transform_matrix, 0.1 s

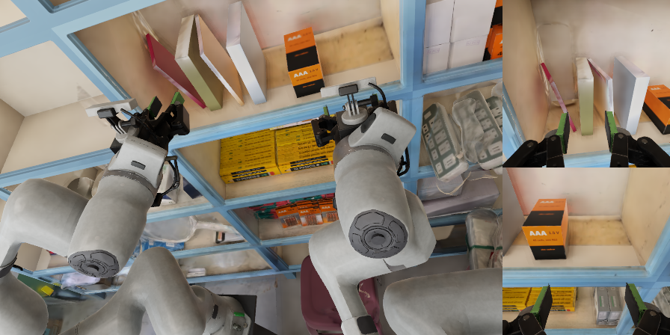R 326 -152 440, 93 10 -35, 11 -99 2, 87. L 298 184 560, 99 -1 -14, 0 -100 2, 46. Camera -158 -197 1006, 51 34 -79, 10 -94 -33
right matrix: 0.348 0.114 0.930 0.326 0.059 -0.993 0.099 -0.152 0.935 0.021 -0.353 0.440; gripper: 0.087
left matrix: 0.143 -0.003 0.990 0.298 0.017 -1.000 -0.005 0.184 0.990 0.017 -0.142 0.560; gripper: 0.046

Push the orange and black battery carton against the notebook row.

right matrix: 0.313 0.125 0.941 0.343 0.039 -0.992 0.119 -0.125 0.949 0.000 -0.316 0.437
left matrix: 0.208 0.015 0.978 0.277 0.004 -1.000 0.014 0.219 0.978 0.001 -0.208 0.572; gripper: 0.045
